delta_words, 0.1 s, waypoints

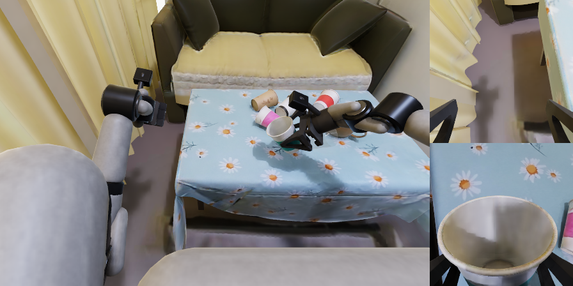R 205 421 445, -66 71 26, 28 -9 96, 69. L -215 401 526, -11 66 74, 98 21 -4, 89. Base. Camera 534, 0 71 70, 100 0 0

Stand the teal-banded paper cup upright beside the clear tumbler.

R right 15 down 8 near 7 tipnear 1 cw 1 tipleft 1 open 1 L right 0 tipaway 0 B500500499
